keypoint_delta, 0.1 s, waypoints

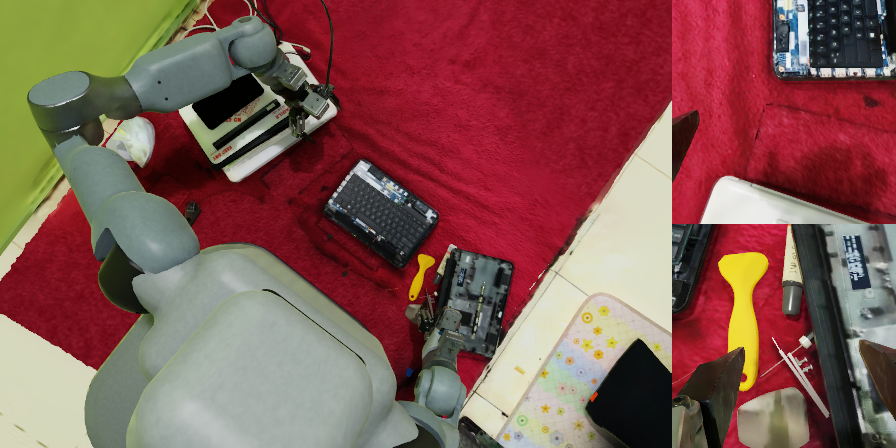R 259 1288 -161, 16 86 48, 94 1 -33, 64. L -22 1187 276, 49 79 -36, -59 0 -81, 100. Camera 1384, 0 100 4, 100 0 0

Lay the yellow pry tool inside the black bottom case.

R447494515502500503509498496 L500500500497499497502500504
